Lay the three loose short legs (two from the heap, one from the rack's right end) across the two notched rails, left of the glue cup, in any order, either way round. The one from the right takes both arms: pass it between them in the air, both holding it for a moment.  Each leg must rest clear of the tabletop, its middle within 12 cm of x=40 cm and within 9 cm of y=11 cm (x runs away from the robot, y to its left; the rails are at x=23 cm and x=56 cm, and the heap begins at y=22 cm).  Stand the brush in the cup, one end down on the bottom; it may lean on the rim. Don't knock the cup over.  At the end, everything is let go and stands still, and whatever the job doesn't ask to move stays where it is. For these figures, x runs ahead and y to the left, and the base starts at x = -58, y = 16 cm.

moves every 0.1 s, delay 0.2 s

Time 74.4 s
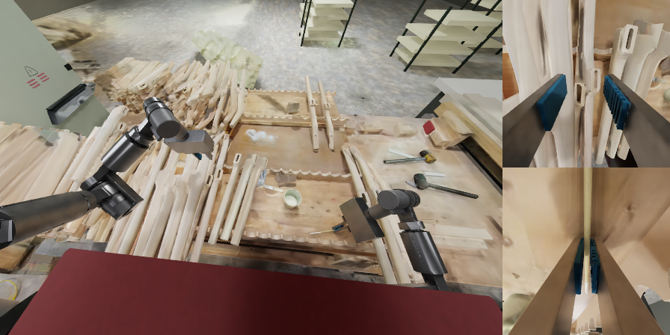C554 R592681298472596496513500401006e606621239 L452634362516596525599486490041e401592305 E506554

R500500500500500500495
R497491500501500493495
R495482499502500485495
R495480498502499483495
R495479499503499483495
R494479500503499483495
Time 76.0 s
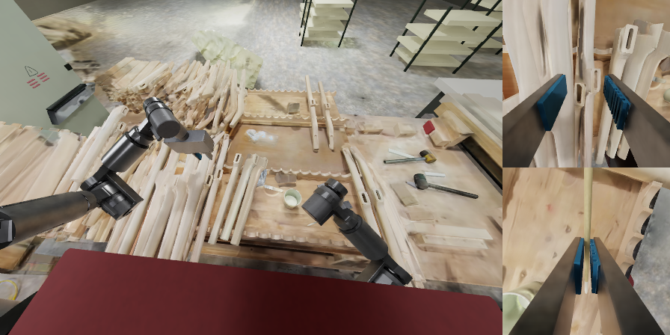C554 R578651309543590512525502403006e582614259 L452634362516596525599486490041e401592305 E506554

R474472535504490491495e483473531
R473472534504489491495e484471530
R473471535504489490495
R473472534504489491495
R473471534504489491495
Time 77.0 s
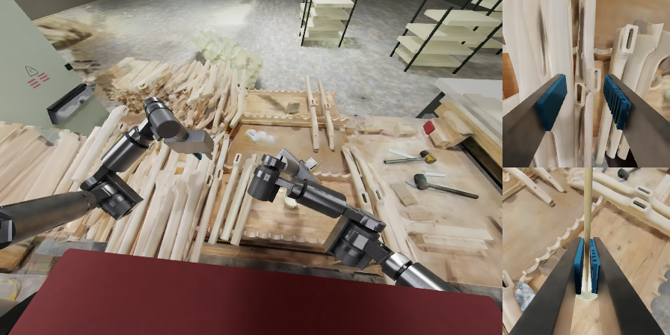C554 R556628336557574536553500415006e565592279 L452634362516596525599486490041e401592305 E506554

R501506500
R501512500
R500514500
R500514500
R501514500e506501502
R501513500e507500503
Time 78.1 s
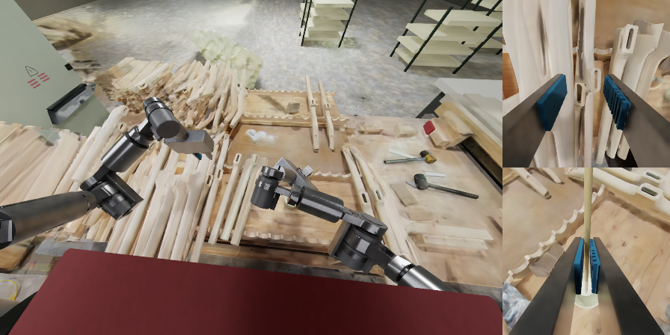C554 R557641336557574535553500415006e567595277 L452634362516596525599486490041e401592305 E506554

R500514500e504499502
R501513500e505498503
R502513500
R501514500
R500512500
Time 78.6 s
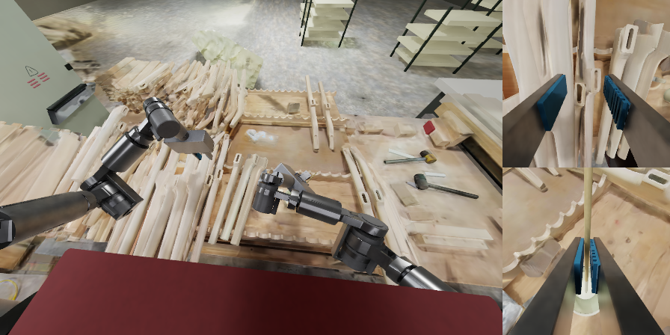C554 R557648337557574536552501415006e568596277 L452634362516596525599486490041e401592305 E506554

R500510500
R500511500
R500507500500500500524e502498503
R500501500500499500524e503497504
R500500500500499500513
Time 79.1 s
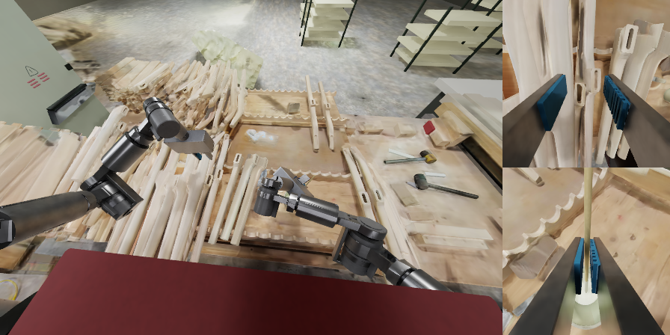C554 R557654336557574535552500415016e568597276 L452634362516596525599486490041e401592305 E506554

hold
hold
hold
R493485496
R486471491
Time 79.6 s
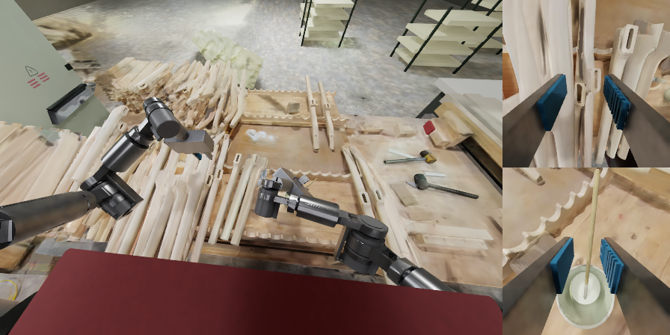C554 R558654336557574536553501415028e568596277 L452634362516596525599486490041e401592305 E506554

R489465490
R497464491
R507461493
R516459494
R511477498
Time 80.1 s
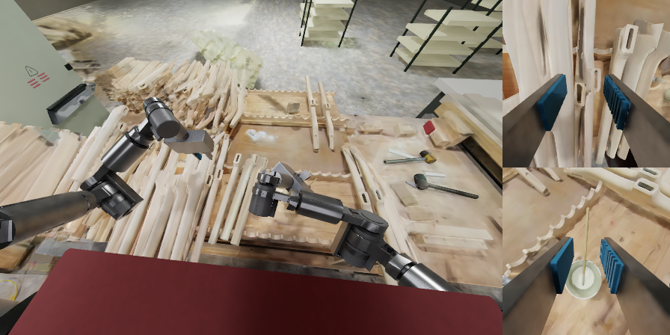C554 R555636332557574536553501415028e568593279 L452634362516596525599486490041e401592305 E506554

R503495500
hold
hold
hold
hold
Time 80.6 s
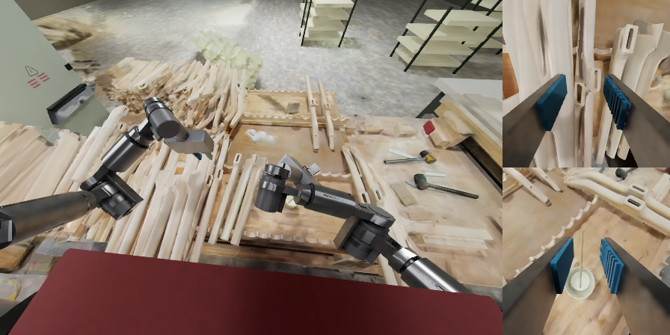C554 R558629331557574536553501415028e571591281 L452634362516596525599486490041e401592305 E506554

hold
hold
hold
hold
hold
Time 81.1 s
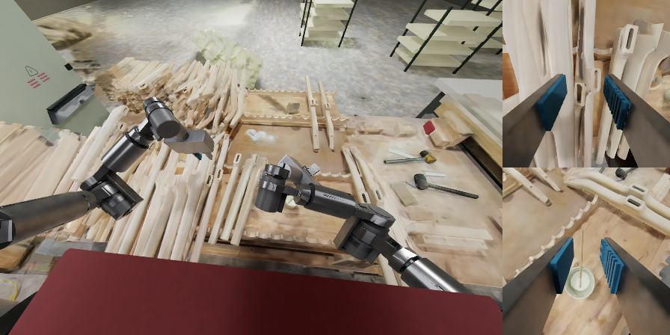C554 R558629331557574536553501415028e571592281 L452634362516596525599486490041e401592305 E506554

hold
hold
hold
hold
hold
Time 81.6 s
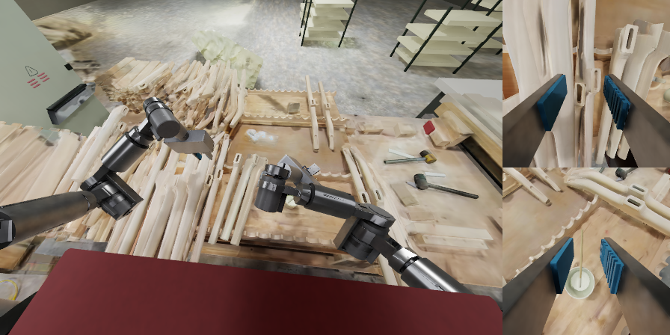C554 R558629331557574536553501415028e571592281 L452634362516596525599486490041e401592305 E506554

done
